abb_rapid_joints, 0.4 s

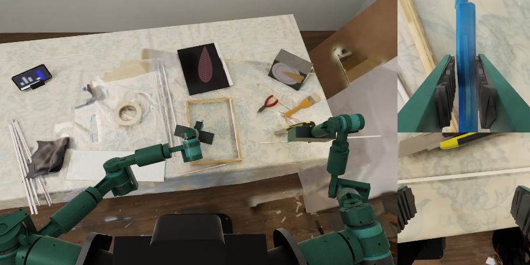R joints -77 62 116 -120 30 129 9, 432 -459 83, 22 0 -97, -4 -100 -1, 80. L joints 27 109 -25 -54 -28 87 -62, 469 -26 63, 39 -12 -91, -27 -96 1, 16. Camera 2 -15 1155, 40 -1 -92, -1 -100 1
T_ROB_R: MoveAbsJ [-77.2,61.6,115.9,-120.4,29.8,128.7,8.6], vmax, fine, tool0;
T_ROB_R: g_MoveTo 80.0;
T_ROB_L: MoveAbsJ [26.8,108.8,-25.5,-54.3,-28.0,87.3,-61.9], vmax, fine, tool0;
T_ROB_L: g_MoveTo 16.2;

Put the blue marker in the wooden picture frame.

T_ROB_R: MoveAbsJ [-76.8,61.8,115.5,-120.4,29.5,128.8,8.9], vmax, fine, tool0;
T_ROB_L: MoveAbsJ [27.2,108.9,-24.9,-53.5,-27.9,86.2,-62.1], vmax, fine, tool0;
T_ROB_L: g_MoveTo 1.2;
